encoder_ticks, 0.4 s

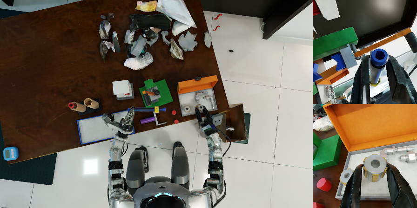R joints -7 -29 -3 14 42 5 22, 347 -204 58, 94 28 -21, 20 -92 -33, 28. L joints -14 11 3 16 -89 24 -41, 349 98 165, 80 -43 42, -43 7 90, 18. Camera 261 5 1189, 10 -1 -99, -5 -100 0
1968,1720,2011,2202,2527,2110,2302,28,1885,2168,2083,2230,1041,2324,1587,18

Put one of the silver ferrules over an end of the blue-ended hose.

1961,1748,2041,2182,2620,2093,2339,20,1885,2168,2083,2230,1041,2324,1587,0
